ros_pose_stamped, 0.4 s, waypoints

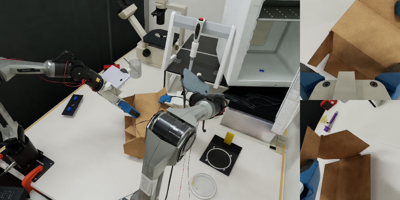R 411 -130 167, 34 78 -52, 44 -63 -64, 2. L 348 -8 116, 46 -46 -76, -42 -87 27, 0. Camera -208 -416 820, 63 35 -69, 48 -88 -1
right_pose: {position: {x: 0.4111, y: -0.1304, z: 0.1666}, orientation: {x: -0.863, y: -0.130, z: -0.262, w: 0.412}}
right_gripper: {position: 0.0020}
left_pose: {position: {x: 0.3476, y: -0.0080, z: 0.1163}, orientation: {x: 0.924, y: -0.166, z: 0.284, w: 0.196}}
left_gripper: {position: 0.0000}

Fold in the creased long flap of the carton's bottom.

right_pose: {position: {x: 0.4113, y: -0.1295, z: 0.1646}, orientation: {x: -0.865, y: -0.132, z: -0.258, w: 0.409}}
right_gripper: {position: 0.0000}
left_pose: {position: {x: 0.3463, y: -0.0072, z: 0.0959}, orientation: {x: 0.927, y: -0.187, z: 0.270, w: 0.181}}
